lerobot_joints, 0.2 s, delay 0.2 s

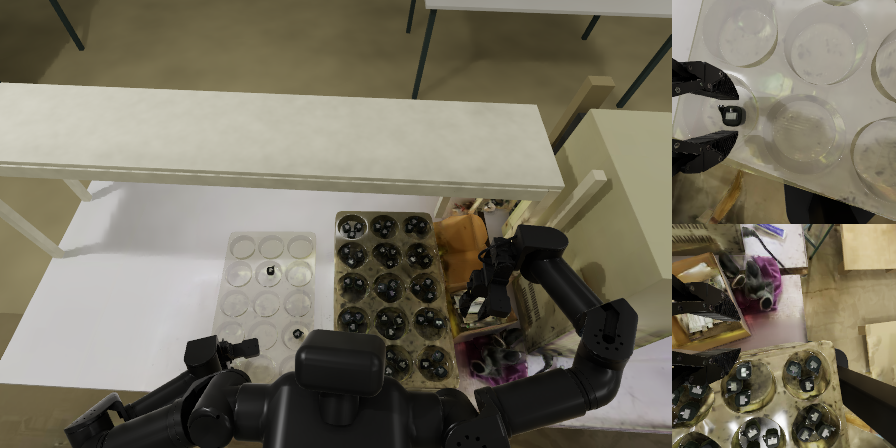R joints -132 -70 140 -92 -13 -68 85, 313 -375 313, -26 3 -97, 13 99 0, 35. L joints 43 64 -5 -139 -26 61 -56, 173 363 45, 0 2 -100, -95 -30 -1, 41. Camera -86 7 1371, 54 2 -84, 5 -100 1
{"right_j1.pos": -131.6, "right_j2.pos": -69.9, "right_j3.pos": 140.4, "right_j4.pos": -92.4, "right_j5.pos": -13.4, "right_j6.pos": -67.7, "right_j7.pos": 85.2, "right_grip.pos": 33, "left_j1.pos": 42.6, "left_j2.pos": 64.4, "left_j3.pos": -4.9, "left_j4.pos": -139.5, "left_j5.pos": -26.0, "left_j6.pos": 61.1, "left_j7.pos": -55.8, "left_grip.pos": 39}

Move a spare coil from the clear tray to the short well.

{"right_j1.pos": -131.6, "right_j2.pos": -69.9, "right_j3.pos": 140.4, "right_j4.pos": -92.4, "right_j5.pos": -13.4, "right_j6.pos": -67.7, "right_j7.pos": 85.2, "right_grip.pos": 33, "left_j1.pos": 41.6, "left_j2.pos": 63.9, "left_j3.pos": -6.3, "left_j4.pos": -138.4, "left_j5.pos": -26.2, "left_j6.pos": 60.5, "left_j7.pos": -55.2, "left_grip.pos": 39}
